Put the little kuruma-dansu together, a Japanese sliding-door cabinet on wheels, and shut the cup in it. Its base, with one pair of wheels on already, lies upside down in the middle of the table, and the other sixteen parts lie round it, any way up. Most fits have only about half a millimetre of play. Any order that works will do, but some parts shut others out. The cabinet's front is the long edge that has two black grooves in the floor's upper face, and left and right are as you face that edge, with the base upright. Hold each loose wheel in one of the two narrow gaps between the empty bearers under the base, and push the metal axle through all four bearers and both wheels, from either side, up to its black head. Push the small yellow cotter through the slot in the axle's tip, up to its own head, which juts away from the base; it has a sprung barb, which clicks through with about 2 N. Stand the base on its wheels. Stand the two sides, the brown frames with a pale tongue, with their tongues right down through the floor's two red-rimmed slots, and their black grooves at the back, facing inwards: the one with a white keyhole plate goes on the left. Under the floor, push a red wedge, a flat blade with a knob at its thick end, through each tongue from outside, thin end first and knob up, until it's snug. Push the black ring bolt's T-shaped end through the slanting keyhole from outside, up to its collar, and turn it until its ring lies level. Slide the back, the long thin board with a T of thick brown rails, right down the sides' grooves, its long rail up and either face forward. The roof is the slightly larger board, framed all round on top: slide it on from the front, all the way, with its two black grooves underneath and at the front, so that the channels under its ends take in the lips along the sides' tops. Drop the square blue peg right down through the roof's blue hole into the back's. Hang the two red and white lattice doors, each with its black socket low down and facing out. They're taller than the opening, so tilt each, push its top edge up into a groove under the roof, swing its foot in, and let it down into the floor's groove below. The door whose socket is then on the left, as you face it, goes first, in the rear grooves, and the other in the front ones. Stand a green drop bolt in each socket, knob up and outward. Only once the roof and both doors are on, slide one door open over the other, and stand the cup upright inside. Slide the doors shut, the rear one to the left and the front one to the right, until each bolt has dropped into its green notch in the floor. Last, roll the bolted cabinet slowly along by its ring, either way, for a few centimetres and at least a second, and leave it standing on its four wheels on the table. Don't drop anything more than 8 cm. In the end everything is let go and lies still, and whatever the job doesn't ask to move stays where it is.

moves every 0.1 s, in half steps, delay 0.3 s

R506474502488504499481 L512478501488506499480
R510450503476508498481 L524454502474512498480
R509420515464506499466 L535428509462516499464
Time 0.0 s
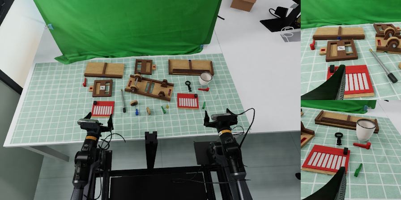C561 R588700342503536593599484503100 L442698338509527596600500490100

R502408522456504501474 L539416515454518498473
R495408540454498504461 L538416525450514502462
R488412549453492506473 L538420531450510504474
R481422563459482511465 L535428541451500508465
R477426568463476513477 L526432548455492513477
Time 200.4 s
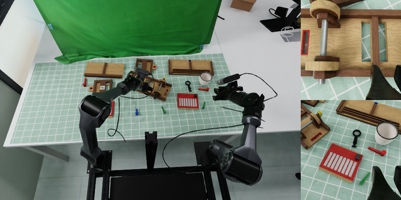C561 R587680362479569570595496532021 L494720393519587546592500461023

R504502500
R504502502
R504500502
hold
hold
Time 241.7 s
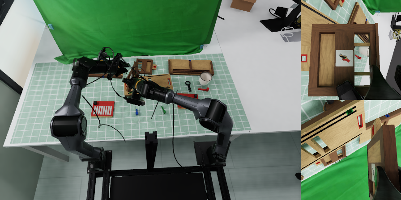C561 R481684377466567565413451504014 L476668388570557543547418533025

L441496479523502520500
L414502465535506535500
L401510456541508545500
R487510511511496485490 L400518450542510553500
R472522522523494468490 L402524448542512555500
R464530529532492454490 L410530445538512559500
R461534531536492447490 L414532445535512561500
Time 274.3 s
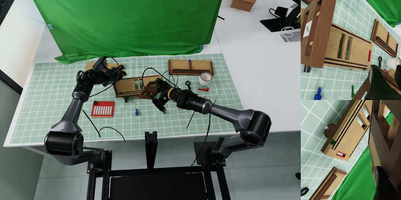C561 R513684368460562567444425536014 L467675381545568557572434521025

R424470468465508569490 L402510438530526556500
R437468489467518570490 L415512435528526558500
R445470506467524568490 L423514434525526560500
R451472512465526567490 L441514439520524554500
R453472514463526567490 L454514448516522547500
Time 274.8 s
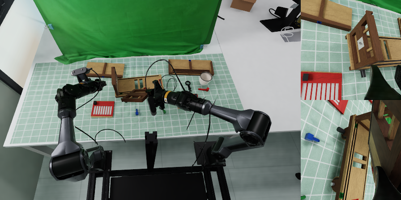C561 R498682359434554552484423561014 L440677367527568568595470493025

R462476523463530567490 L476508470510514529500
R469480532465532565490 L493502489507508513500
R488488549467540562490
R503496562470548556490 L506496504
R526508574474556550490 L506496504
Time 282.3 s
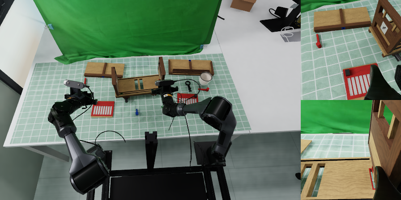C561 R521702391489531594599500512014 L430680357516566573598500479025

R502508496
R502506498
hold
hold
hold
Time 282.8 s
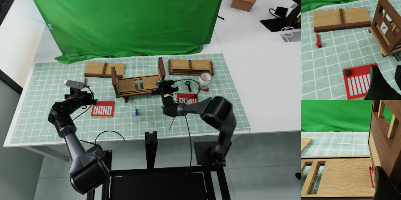C561 R521703391488533594599500512014 L430680357516566573598500479025

hold
R500502500
R500506500498500500490
R500508500
R500510500
R500514500
R498516500
R500518500
R500518500
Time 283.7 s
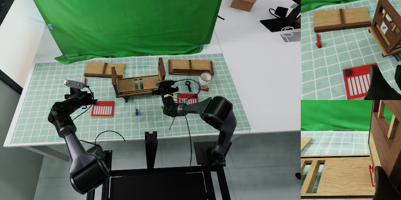C561 R521704391488533594599500513014 L430680357516566573598500479025

R502518500
R502518500
R502524500
R502530500
R504534500
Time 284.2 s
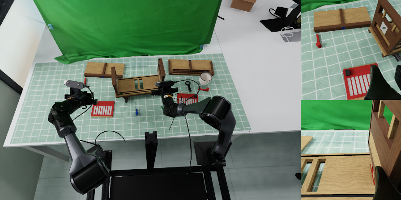C561 R520705391487533593599501513014 L430680357516566573598500479025

R504538498496500496490
R504544496494500494490
R504548496494500494490
R506548496492502493490
R500500500500500500490
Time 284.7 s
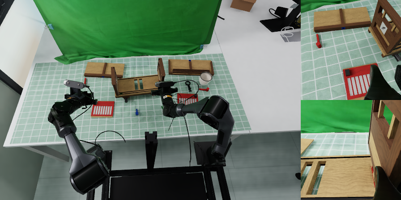C561 R520705391487530594599502513014 L430680357516566573598500479025

R500500500
R500506500
R500506500
R500506498
R500504498
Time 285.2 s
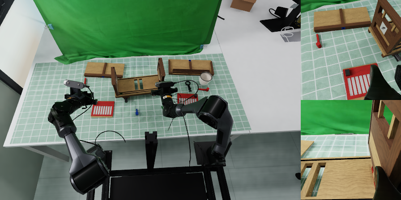C561 R520705392487529595599503513014 L430680357516566573598500479025

R500502498
hold
R500500500
R502498500
hold
R502496500
R502494500
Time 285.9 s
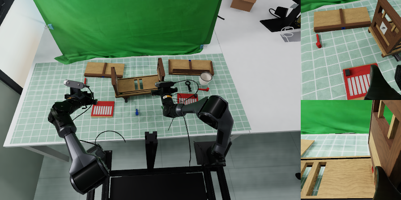C561 R520705392486529595599502514014 L430680357516566573598500479025

R502488500
R502482500
R502482502
R502486502
R500490502
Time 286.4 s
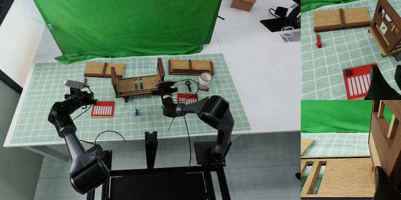C561 R520704391486530594599502514014 L430680357516566573598500479025

R500492502
R500492502
R500492502
R500492502
R498492502
R498494502
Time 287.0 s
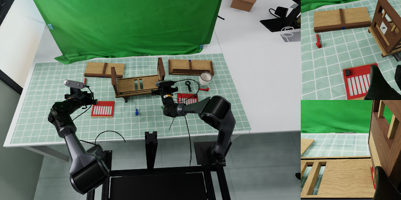C561 R520704391486531594599501514014 L430680357516566573598500479025

R498494502
hold
hold
hold
hold
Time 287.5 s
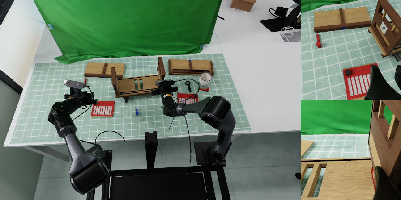C561 R520703392487530594599502513014 L430680357516566573598500479025

L531504514498518500495
L560506527498536500495
L593506539500554502491
L611506547500562502494
L621506547500564502492
L621506547500560502494
L621510547500556502493
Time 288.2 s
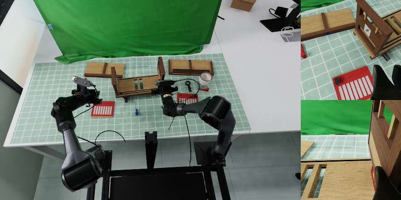C561 R520703392487530595599502513014 L443681362534568565589499454015

L621510547502554502500
L619516549502550502494
L619520549502546502500
L617526547502542502500
L617530547502540500500
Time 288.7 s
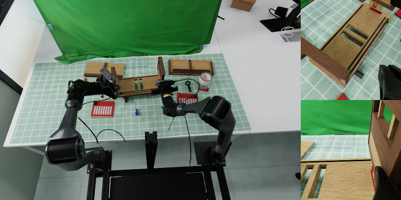C561 R520703392487530595599502513014 L466686370556570544564497424001

L611536545502536500500
L609540545502532500500
L591538537504526500500
L578534532504520500500
L546516522504510500500
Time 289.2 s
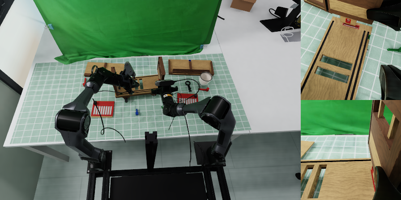C561 R520703392487530595599502513014 L492695379567571521536495407000

L525502514
L509494509
L505492508
L505494508
L505494508
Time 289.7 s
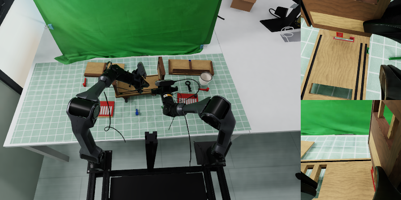C561 R520703392487530595599502513014 L501700382568572515527495404000

L504494506
L502496502
hold
hold
hold
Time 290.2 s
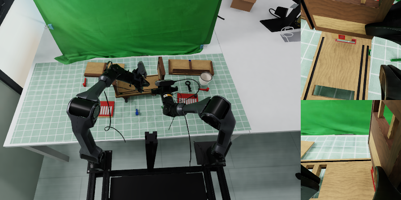C561 R520703392487530595599502513014 L501700383568571516527496404000

R502502496
R504504494496502498490
R507506492494502496490
R507508492492502493490
R502508494494500496490
R498510494494498498490
R496510496
R494508496
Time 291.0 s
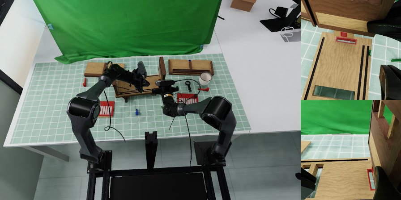C561 R522702391490531595599500511014 L502699383568571517527496404000

R494508496
R496508496
R498504498
hold
hold
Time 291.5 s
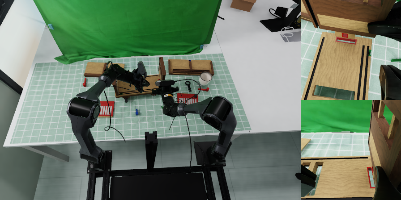C561 R521703391489533594599500512014 L502699383568571517527496404000

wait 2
R500504498
R500508498
R500510498
R502514500
R502516500
R502520500
R502520500
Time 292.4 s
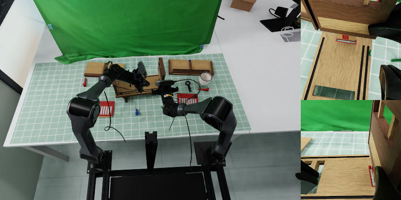C561 R521703391489533594599500512014 L502699383568571517528496404000

R502518500
R502518500
R504516500
R504520500
R502522500
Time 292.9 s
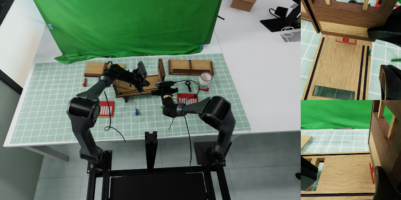C561 R521705390488534593599501512014 L502699383568571517528496404000

R504518500
R504516500
R504518500
R502522500
R502524500
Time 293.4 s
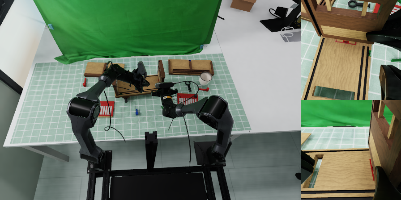C561 R521708390488534593599501512014 L502699383568571517528496404000

R502518500
R504510500
R504506500
R504506500
R504506500
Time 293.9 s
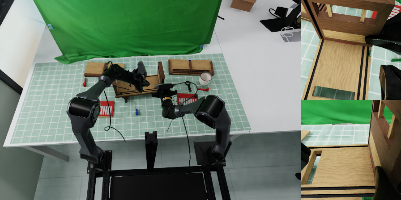C561 R520711390488534593599501512014 L502699383568571517528496404000

R504506500
R504504500
hold
hold
hold
hold
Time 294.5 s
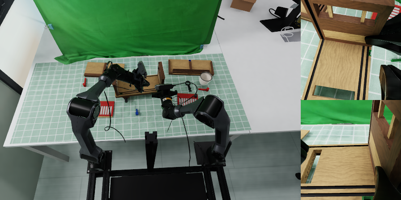C561 R521712390489533594599500512014 L502699383568571517528496404000

R500500500500500498514
R500500500498500498512
R500500500498500500509
hold
hold
hold
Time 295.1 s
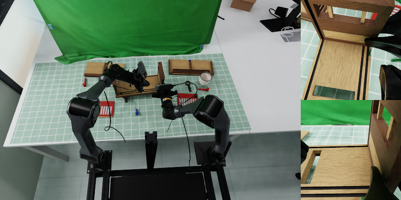C561 R521711390489533594599499512025 L502699383568571517528496404000

hold
hold
hold
hold
hold
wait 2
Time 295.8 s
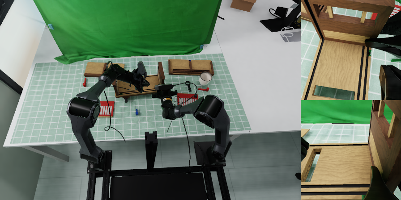C561 R521712390489534593599499512025 L502699383568571517528496404000

R502492474 L484482529504490500514
R506484448 L468464556508480503507
R519478435498500498500 L447444582512468505506
R535474439496502498500 L428434599516460505500
R554470472492504501500 L416430602516456505510
R568470503488504505500 L412426600516456505508
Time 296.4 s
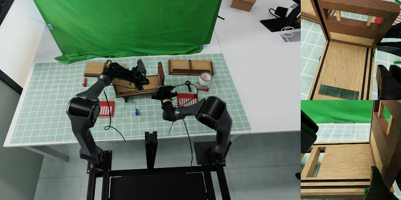C561 R520710385487535593599501513025 L500696387567571521532498405007

R581472522481500507500 L407426593516454503510
R590472527479498506500 L401428589514452503507
R601464520481492507500 L395432584514452501508
R610458510483488507500 L391432582514450501505
R615454497486486503500 L384440577512448499500
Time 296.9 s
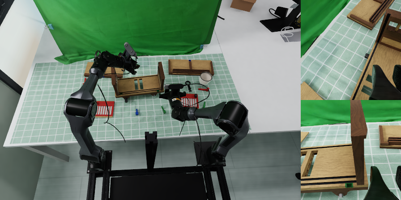C561 R532702383487541590599507511025 L485682406556569546558508419021

R615454489486484497500 L378448575510448497500
R612458475487482491500 L370468570506446496500
R611464462487480487500 L365484566504444496500
R604468448487480483500 L369524556496446496500
R601468438488482479500 L376558547488450497500
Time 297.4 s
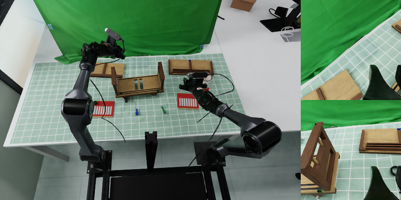C561 R556689385480548585598515514025 L464668421537564568582512444027

R594474425484484477500 L397594532480460498500
R589482415480486474500 L416614520476468498500
R569492417478488478500 L431624509474474498500
R552498422477490482500 L438630501472478498500
R530502450485494491500 L444618498474480500500
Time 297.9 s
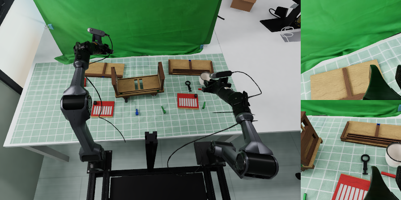C561 R581681372478558578597504524025 L440679429514570570596506474027

R514504475490496495500 L448606494478482500500
R505504492 L452600494480484502500
R504504498 L454600494482484503500
R504504498 L460598501484486503500
R504504498 L465592507488488503500
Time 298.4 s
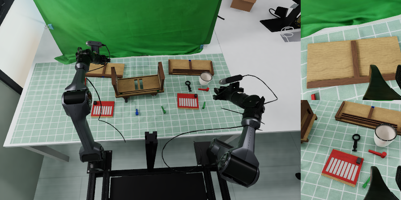C561 R587680362479566572596500528025 L431703427508582557599500486027

R504504498 L473560508494492504500
R502502500 L479530506498494504500
L484510505
L486504505
L486504505
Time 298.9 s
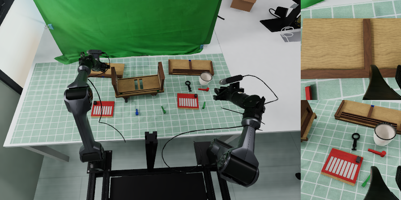C561 R588680362480567571596500528025 L428718426505587550600498492027

L486504505
L488504505
L492504503
L496502502
hold
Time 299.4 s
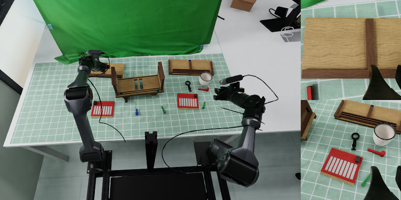C561 R588680362480567571596499528025 L426718427504587550600500494027

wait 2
L501514510
L500528520
L502542524
L504546524
L505530516
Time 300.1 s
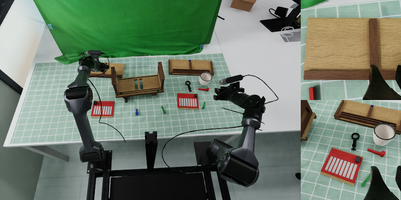C561 R588680362480567571596499528025 L426720428503586550600500494027

L505524516
L505520516
L505522516
L507518513
L507516511
